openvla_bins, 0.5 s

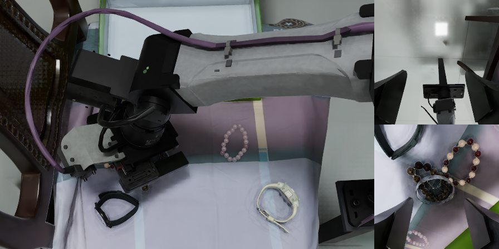R -58 44 691, -26 51 82, -51 -79 33, 74. L -501 -199 502, -1 -10 100, 100 -6 0, 87. Camera 698, 0 -36 -93

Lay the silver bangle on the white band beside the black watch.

128 128 129 128 128 128 218 128 128 128 128 128 128 255
